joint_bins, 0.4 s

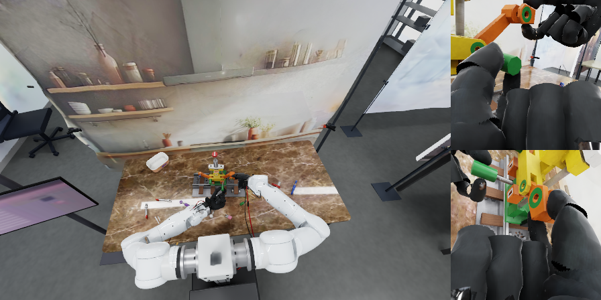R joints -67 -37 58 -122 116 38 -64, 458 -123 258, 76 65 -2, -4 8 100, 16, tips 14 -130 204, 18 -155 187, -24 -127 100, -12 -128 91, 9 -120 81. L joints 64 -51 -20 -101 -138 0 4, 419 -46 193, 83 -35 44, -9 -86 -50, 14, tips -16 131 200, -10 147 189, -28 125 101, -16 123 93, 2 118 87. Camera -116 -40 1262, 62 -4 -79, -9 -100 -2

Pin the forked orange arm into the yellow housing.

128 127 128 127 128 126 126 0 128 128 128 128 128 128 128 128 128 128 128 128 128 128 128 126 122 127 135 129 126 126 0 128 128 128 128 128 128 128 128 128 128 128 128 128 128 128
